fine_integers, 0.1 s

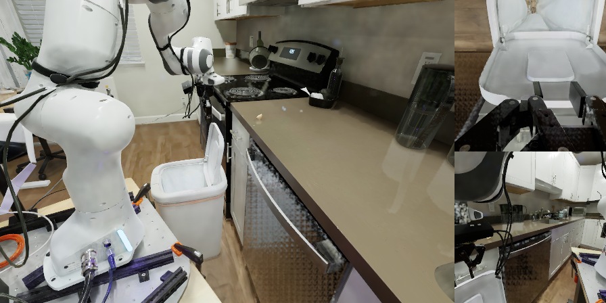R 529 335 -28, 2 -2 -100, 43 90 -1, 35. Camera -23 -494 352, 55 68 -49, 78 -63 0
52852,33484,-2814,6929,30392,-296,3522

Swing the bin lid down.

60324,31444,-4518,6847,30630,-39,3551
